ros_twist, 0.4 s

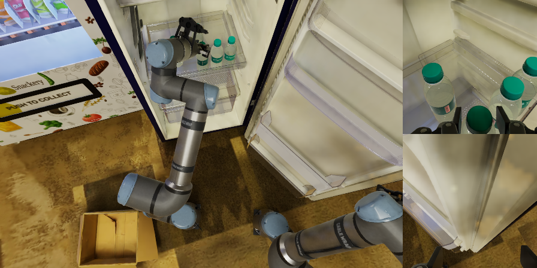R 142 -443 726, 49 -1 -87, -1 -100 0, 88. L 648 166 677, 65 -32 -69, -44 -90 1, 43. Camera 31 78 1490, 30 7 -95, 9 -100 -5

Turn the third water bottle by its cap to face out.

right_twist: {linear: {x: 0.000, y: 0.000, z: 0.000}, angular: {x: 0.00, y: 0.00, z: 0.00}}
right_gripper: {position: 0.088}
left_twist: {linear: {x: 0.000, y: 0.001, z: 0.001}, angular: {x: -0.01, y: 0.00, z: -0.12}}
left_gripper: {position: 0.018}
